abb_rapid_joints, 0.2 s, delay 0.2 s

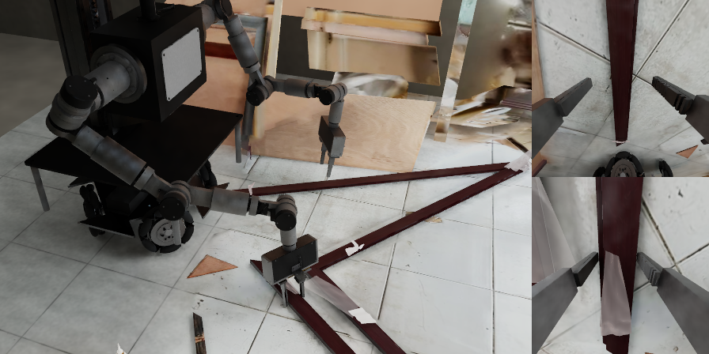R joints 144 -97 -113 -27 6 74 54, 496 -212 17, 14 -10 -99, -58 -81 0, 52. L joints -113 -86 109 -79 -16 103 -50, 434 367 92, -8 -5 -100, 51 -86 0, 79. Camera 781 -1243 1166, -28 78 -56, 94 34 0
T_ROB_R: MoveAbsJ [143.8,-97.0,-112.7,-27.3,6.4,74.5,54.0], vmax, fine, tool0;
T_ROB_R: g_MoveTo 52.3;
T_ROB_L: MoveAbsJ [-113.1,-85.7,109.3,-78.6,-15.8,102.8,-49.9], vmax, fine, tool0;
T_ROB_L: g_MoveTo 79.1;

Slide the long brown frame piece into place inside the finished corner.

T_ROB_R: MoveAbsJ [143.9,-96.9,-112.5,-26.5,6.6,74.3,53.6], vmax, fine, tool0;
T_ROB_R: g_MoveTo 69.7;
T_ROB_L: g_MoveTo 78.1;
